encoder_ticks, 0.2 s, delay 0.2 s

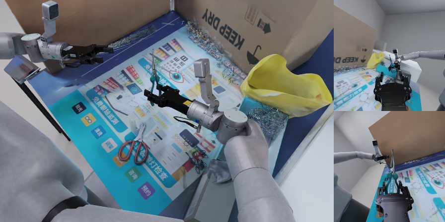R joints 63 60 -89 -93 84 2 51, 392 -73 224, 7 99 -15, 90 -13 -42, 52. L joints -38 75 67 -104 -90 -17 -49, 389 111 281, 30 -94 15, -92 -24 31, 60. Camera 46 -336 806, 44 28 -85, 54 -84 0
2766,2731,1032,986,3005,2070,2633,52,1615,2899,2816,868,1020,1857,1491,60

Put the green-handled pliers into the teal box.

2755,2905,1074,913,2988,2285,2490,12,1585,3148,2784,727,1074,1934,1661,60
